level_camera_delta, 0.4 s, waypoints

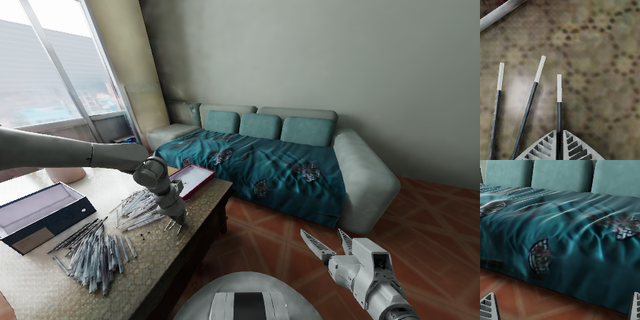R 280 459 297, 0 37 93, 100 0 0, 119. L -280 576 431, 2 99 17, 100 -1 -6, 2. Base. Camera 593, 0 49 87, 100 1 0

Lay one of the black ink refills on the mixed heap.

R500500500500500500500 L499460500500500500498 B500500500
